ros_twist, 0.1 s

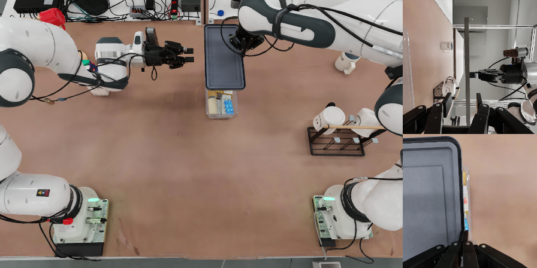R 530 -130 290, -3 3 -100, 1 -100 -3, 2. L 531 69 280, 1 -100 0, 1 0 100, 44. Camera -85 18 1038, 36 1 -93, 0 -100 -2

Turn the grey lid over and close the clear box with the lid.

right_twist: {linear: {x: -0.003, y: -0.002, z: -0.005}, angular: {x: 0.00, y: 0.00, z: 0.00}}
right_gripper: {position: 0.000}
left_twist: {linear: {x: 0.000, y: 0.000, z: 0.000}, angular: {x: 0.00, y: 0.00, z: 0.00}}
left_gripper: {position: 0.044}
